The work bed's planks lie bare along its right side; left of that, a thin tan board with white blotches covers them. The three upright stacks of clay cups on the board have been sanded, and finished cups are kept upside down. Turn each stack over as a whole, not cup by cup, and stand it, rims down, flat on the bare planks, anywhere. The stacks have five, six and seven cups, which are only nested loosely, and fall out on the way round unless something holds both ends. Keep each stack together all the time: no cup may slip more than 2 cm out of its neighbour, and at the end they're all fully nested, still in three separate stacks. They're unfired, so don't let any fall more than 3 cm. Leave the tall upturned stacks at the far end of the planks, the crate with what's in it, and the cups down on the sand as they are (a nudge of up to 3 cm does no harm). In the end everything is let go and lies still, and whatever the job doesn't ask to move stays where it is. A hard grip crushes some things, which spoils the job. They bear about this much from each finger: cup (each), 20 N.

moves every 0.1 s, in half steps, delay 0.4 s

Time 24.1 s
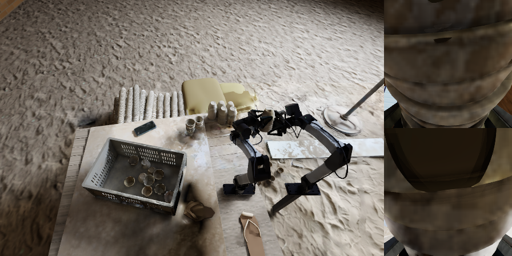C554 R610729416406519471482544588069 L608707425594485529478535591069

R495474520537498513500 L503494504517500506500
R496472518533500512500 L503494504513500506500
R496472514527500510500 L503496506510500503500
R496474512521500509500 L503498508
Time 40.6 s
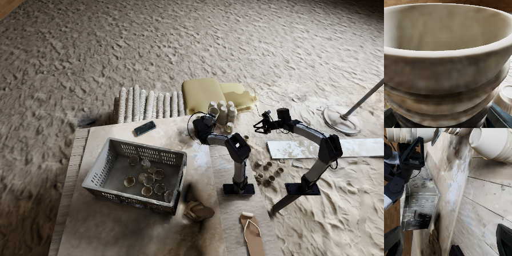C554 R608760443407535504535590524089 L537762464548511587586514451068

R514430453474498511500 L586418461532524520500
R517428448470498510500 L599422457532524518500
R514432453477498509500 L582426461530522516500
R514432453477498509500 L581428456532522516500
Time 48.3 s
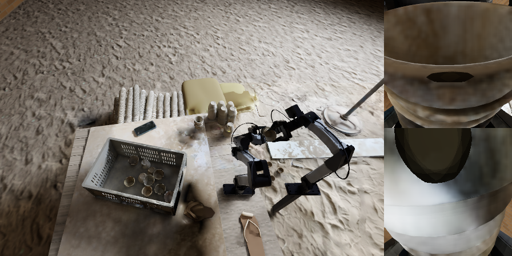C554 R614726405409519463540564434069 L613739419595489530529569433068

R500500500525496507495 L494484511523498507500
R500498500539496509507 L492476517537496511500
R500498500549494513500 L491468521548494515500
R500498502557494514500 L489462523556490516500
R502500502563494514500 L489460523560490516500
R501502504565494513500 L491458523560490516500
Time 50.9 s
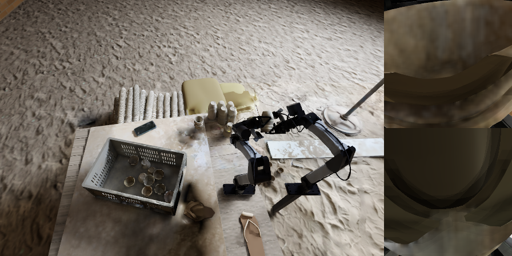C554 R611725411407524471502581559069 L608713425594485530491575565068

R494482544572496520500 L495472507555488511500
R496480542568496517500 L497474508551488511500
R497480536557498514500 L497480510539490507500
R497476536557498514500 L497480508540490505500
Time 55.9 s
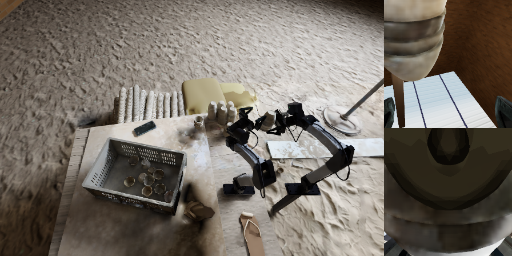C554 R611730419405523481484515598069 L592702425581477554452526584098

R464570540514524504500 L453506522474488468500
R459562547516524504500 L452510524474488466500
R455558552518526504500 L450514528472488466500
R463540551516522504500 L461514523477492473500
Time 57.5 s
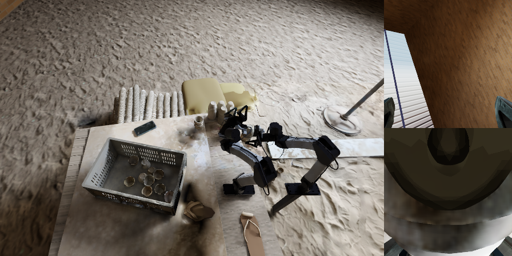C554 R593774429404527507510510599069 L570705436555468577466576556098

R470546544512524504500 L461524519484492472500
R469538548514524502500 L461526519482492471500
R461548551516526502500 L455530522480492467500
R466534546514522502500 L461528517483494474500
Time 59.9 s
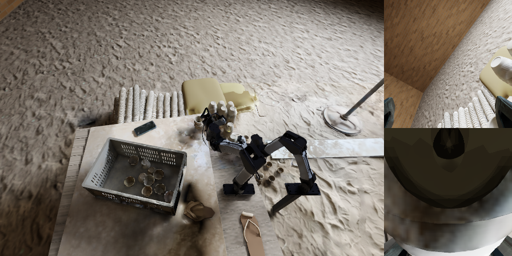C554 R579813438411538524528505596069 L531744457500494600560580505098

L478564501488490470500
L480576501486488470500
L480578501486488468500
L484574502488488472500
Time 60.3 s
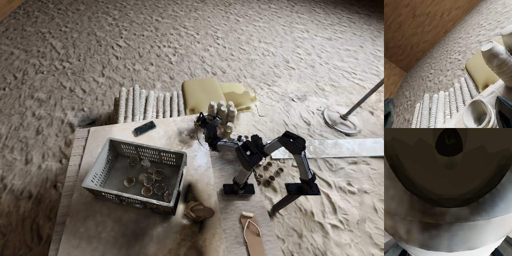C554 R579813439411537527530503595069 L526755459492505600574567503098

L486582500486490470500
L490584501488490472500
L490586501488488472500
L494584499489490476500
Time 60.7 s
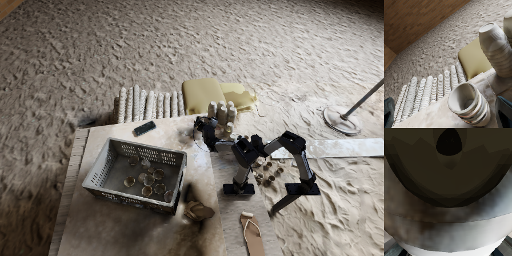C554 R579813439411537527530503595069 L522767460486515598584555504098

L498568500494492481500
L504550503498496488500
L505534505501498492500
L505522505
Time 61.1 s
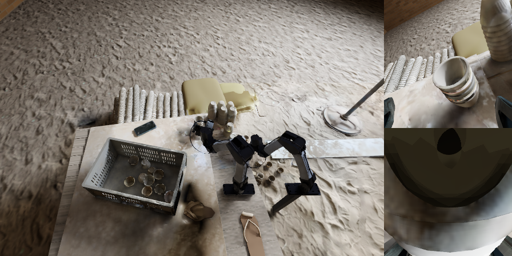C554 R579813439411537527530503595069 L519781460481527594591542507098

L505514505506502499500
L507512505506502499500
L507508505506504501500
L509506505506504501500
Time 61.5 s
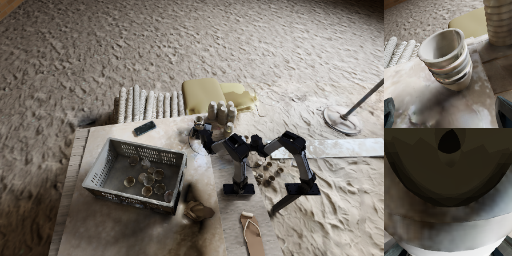C554 R579813439411537527530502595069 L518791459479534592594533509098

L512508504506504503500
L512510504506504503500
L512504504508506503500
L509498505508506503500
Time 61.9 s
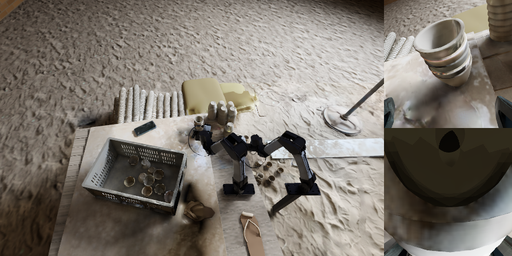C554 R579813439411537527530502595069 L518795459478535591594531511098

L507492505508506503500
L507490505508506503500
L507490505508506503500
L509490505508506503500
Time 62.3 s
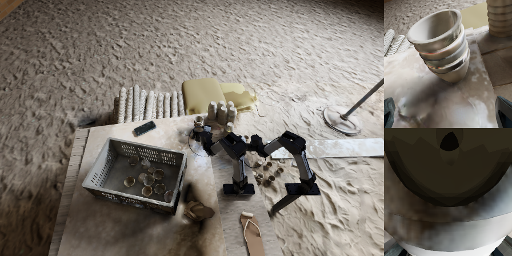C554 R579813439411537527530502595069 L518798459478536591595531511098

L510492503506506503500
L510496503504506503500
L508496503
L506500501
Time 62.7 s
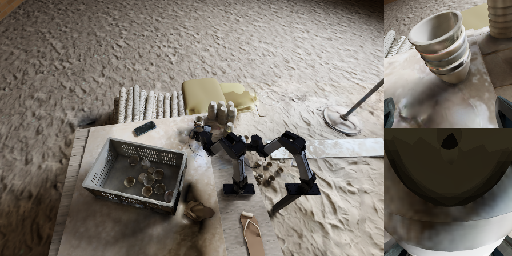C554 R579813439411537527530502595069 L518797459478535591594531511098

hold
hold
hold
hold
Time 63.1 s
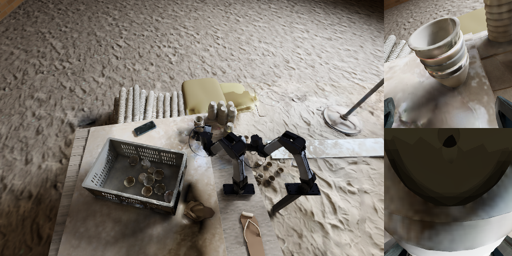C554 R579813439411537527530502595069 L519796460479532592594532510098

hold
R500500500500500500521 L496506514501496490495
R500500500500500500521 L495510526504494482495
R508500497500502498512 L490514547510488469495
R523510493495504495500 L480508562515484462495
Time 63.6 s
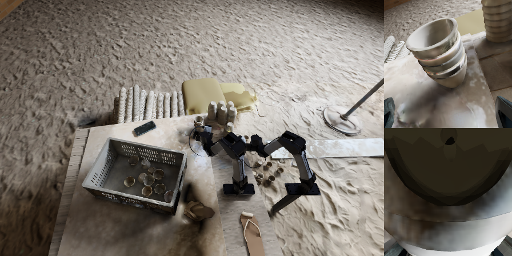C554 R579813439411537527530502596069 L519796460480532593594532510098

R545500484495504493500 L472502571520480456495
R564488476495502493500 L468500570520478454495
R574468476491504495500 L469498564516480468500
R575454480488504498500 L472498561513484480500
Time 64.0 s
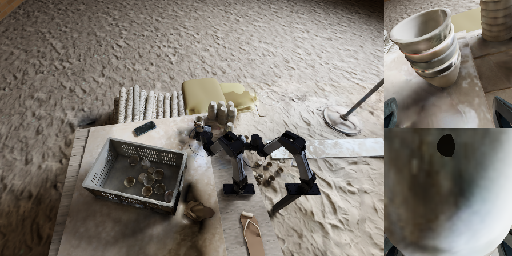C554 R578811439409533526528501596089 L521801463482534592597523510091

R557474483488504496500 L476492541511488491500
R547486480474504499500 L476490529509490495500
R543498478458506500500 L477490523506492499500
R541496477447508503500 L477486519506492501500
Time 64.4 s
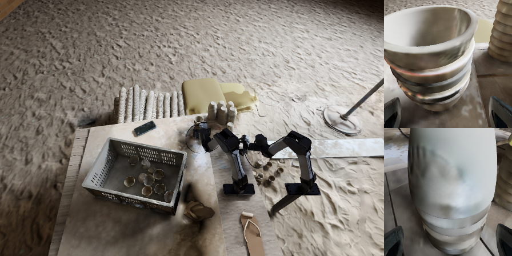C554 R585805436409532526528502596089 L519805474483532593598503517086

R537486483447508505500 L482486516506494501500
R526504483456506500500 L485488508504494501495
R522526485465506493500 L485488508504494501495
R518542486473506490500 L485486508504494501495
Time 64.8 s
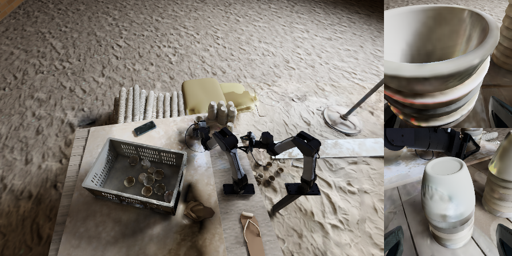C554 R590795436407528525528508596089 L518806478482530594598500519086

R518544488477506489500 L485486508504494501495
R517540490481504489500 L487488506504494501495
R517540490483504490500 L491494505502496500495
R515534492487504490500 L496498501502498500495
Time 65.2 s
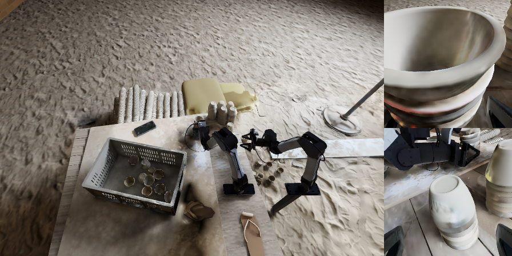C554 R592789435406526523529522593089 L517806478482530594598500519081

R513524496491504493500 L498500502500500500495
R508512501497502496500 L500500500500500500495
R504502503 L500498500500500500495
R501498504
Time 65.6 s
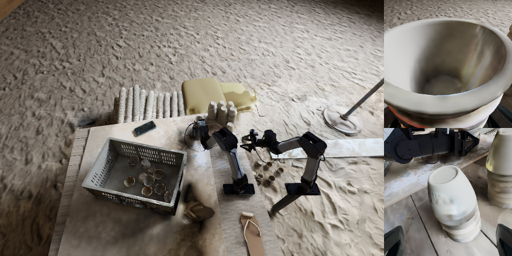C554 R592792434407529522530527592089 L516805479479528594598500522074

R500496502
R500496502
R500496502
R504478503492502501500 L500490500
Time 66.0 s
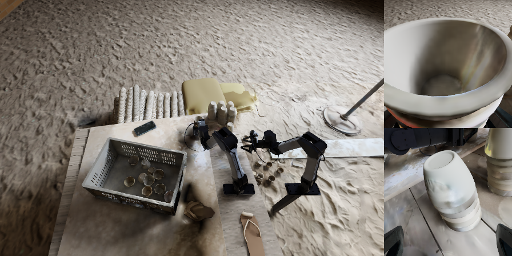C554 R594795434408533521531529590089 L516805480479528594598500522069

R507462505481502504500 L500484498
R514440504465504503500 L507456495501508504495
R516428502453504506500 L513432492503516506508
R519424494445502507500 L527406481506530515500
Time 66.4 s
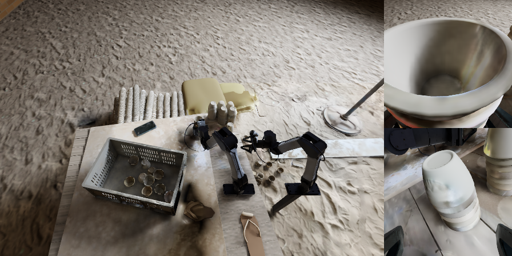C554 R594794434408533522532529590089 L516805480479528594598500522068

R522430485437502506500 L539382477511544522500
R526442475433500503500 L551362468520552529500
R527446467429500503500 L563350464526556534500
R527446463429500503500 L583356457530560534500
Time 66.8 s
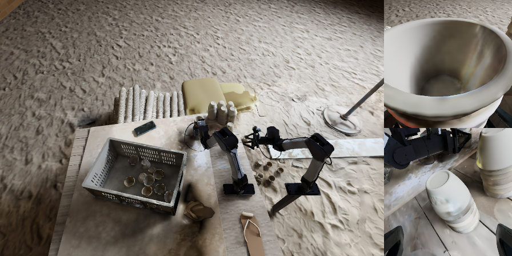C554 R597784436408533522535541584089 L517805479482531593598499519068

R528442459429502503500 L596364448530562532500
R523446461435500503500 L596378446528558530500
R521452461441500504500 L592388446527554528500
R519460464447500505500 L584398447527548526500
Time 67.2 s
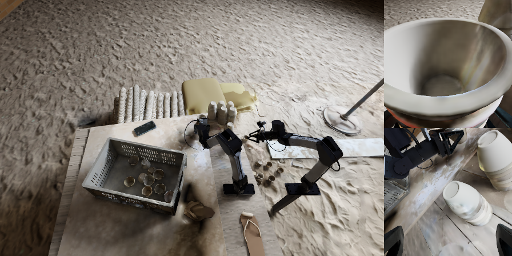C554 R602773436408536516536563569089 L522793474498528596600504500068

R519462466451500504500 L584408445525544524500
R516456468453500506500 L585414441525542522500
R514450470457500506500 L587416439525542522500
R509460475467498506500 L567428453522534519500
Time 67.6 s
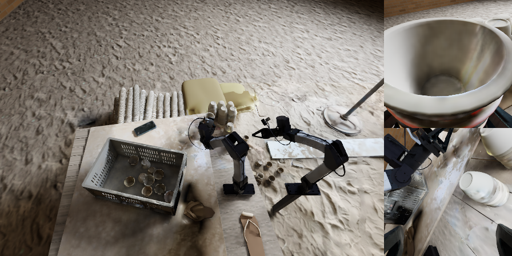C554 R606764432408537509537580548089 L533780468519521596597514478068

R510460473467498506500 L567432453522534517500
R512460473465500505500 L574436447522534517500
R514452472461500507500 L585436439522536515500
R509456477471500506500 L572440447520532515500
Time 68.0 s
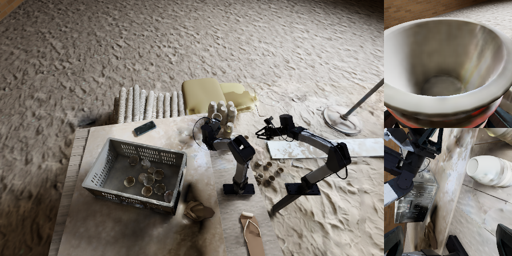C554 R609759429408538504537588529089 L543771461533516593591522464068

R509456475469498506500 L572440447522532515500
R510458471465498505500 L578444446522534513500
R514454470461500507500 L591446438520536513500
R509460475471500506500 L578452448519532511500
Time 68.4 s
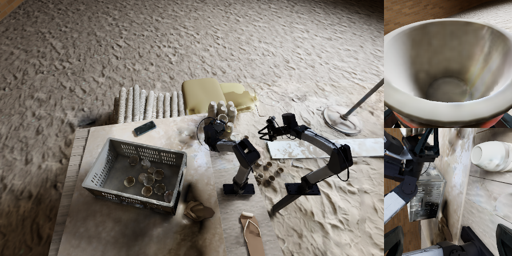C554 R612755427407537501537592514089 L550765456543512589585528455068

R510458473469498506500 L578450446521532511500
R510456473467498508500 L578456442521532511500
R514450472463500507500 L589454435521536511500
R510460473469500506500 L574454447521530511500
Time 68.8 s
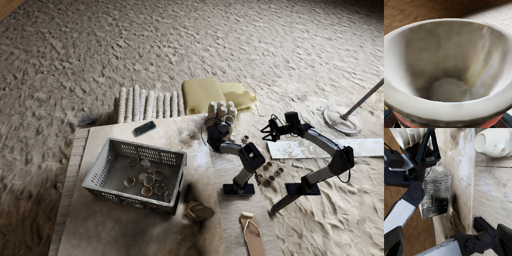C554 R614751425407536498536593500089 L559760450553508584578534448068

R510458471469498508500 L574454445523530511500
R510456471467498508500 L576460444521530509500
R514452472461500507500 L587460437521534509500
R509456475469498506500 L570460447519528509500
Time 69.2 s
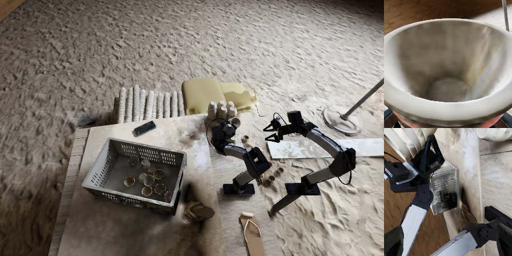C554 R617747422406535496535593486089 L568755444563504578571539441068

R510456471469498508500 L570460447521528507500
R510456469465498507500 L572464445519528507500
R512452467460500509500 L583464439520530505500
R512446467458500509500 L587454435523532507500
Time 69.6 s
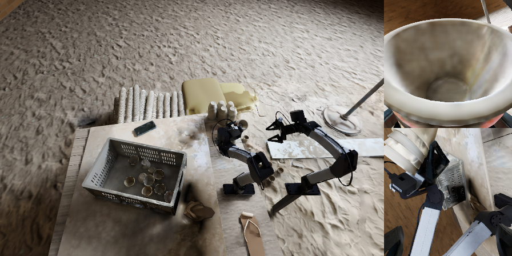C554 R619743420406533493533590472089 L578751438572501570562545436068

R515446466457500508500 L585454435527530506500
R515446466457500508500 L583458439526528505500
R510460473465498507500 L556468455520518503500
R508462473467498508500 L547470462518516502500
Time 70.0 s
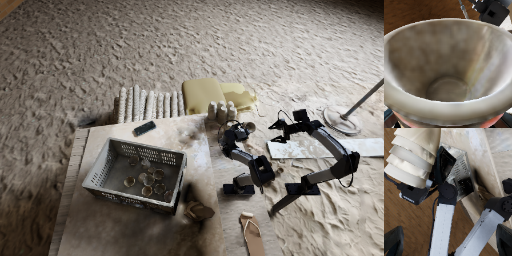C554 R621738417405530491531585458089 L589747432581497558552550431068

R505464474469498508500 L543474467516514500500
R507462477471498508500 L547478468514514498500
R507462479473498506500 L542482471512512498500
R504464482477496507500 L531484478509508495500
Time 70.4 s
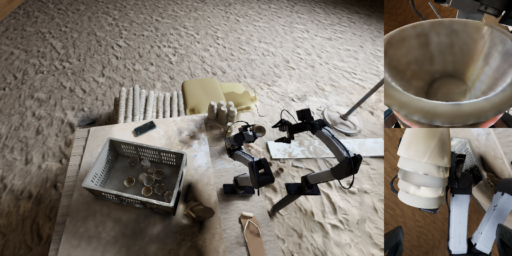C554 R623733413404527489529578444089 L601743425590494544539558429068

R504470484479496507500 L522486485507504495500
R502474484481496508500 L518486488505502495500
R504476486481496506500 L515488494505500495500
R504472486483496506500 L515488494503500492500
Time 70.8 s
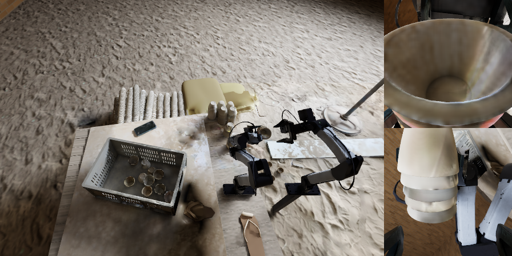C554 R624731411404525487527571435089 L608740421594492534531564429068

R504472486483496508500 L515488496505500493500
R502474488483498508500 L515488496505498493500
R501480490485496506500 L510488501501496492500
R499482492489496507500 L503488504501494492500
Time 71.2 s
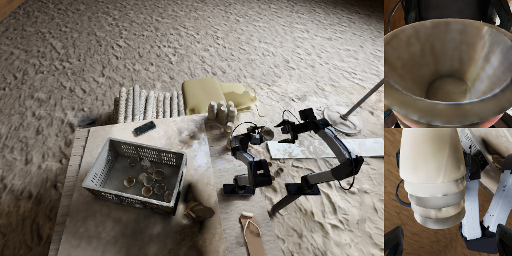C554 R625729410404524486526566430089 L612739419595492529527566430068

R499484494491496507500 L499488506501492492500
R499484494493496507500 L497488506501490492500
R499484496495496507500 L497488506501490492500
R499484496495496505500 L497488508501490492500
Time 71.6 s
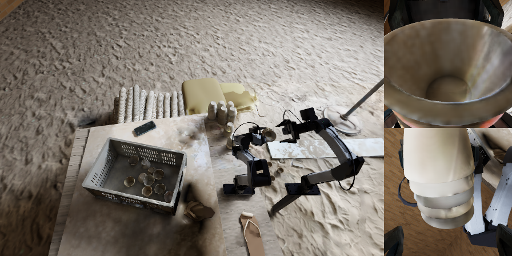C554 R626727409404522486526563427089 L614739417597492524523567430068

R499488496497496506500 L497490506501492492500
R498490498 L497492506501494494500
L499496504
hold
